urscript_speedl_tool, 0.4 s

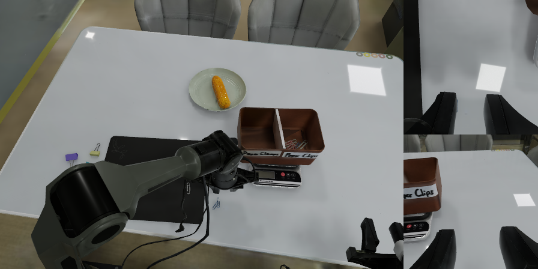R 352 556 128, 16 32 93, 99 -3 -16, 36. L 59 678 261, 10 99 6, 99 -9 -7, 21. Camera 733, 0 85 53, 100 0 0

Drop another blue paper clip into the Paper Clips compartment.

speedl(in_tool([0.000, 0.000, 0.000, 0.00, 0.00, 0.00]), a=5) # right
rq_move(145) # right
speedl(in_tool([-0.001, 0.000, -0.001, -0.01, 0.00, 0.01]), a=5) # left
rq_move(192) # left
